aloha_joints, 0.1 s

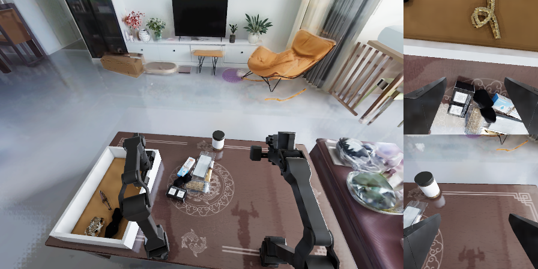R joints 0 70 74 -43 0 1, 357 -231 295, 77 0 -63, -2 -100 -2, 86. L joints 20 99 85 -77 0 -73, 292 336 147, 0 0 -100, 100 5 0, 76. Camera -128 35 888, 70 5 -72, 5 -100 -1
[0.356, 1.723, 1.491, -1.341, 0.000, -1.267, 0.89, -0.005, 1.224, 1.293, -0.753, 0.001, 0.022, 1.00]

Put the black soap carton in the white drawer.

[0.133, 1.600, 1.295, -1.265, 0.006, -1.334, 0.96, -0.005, 1.224, 1.293, -0.753, 0.001, 0.022, 1.00]
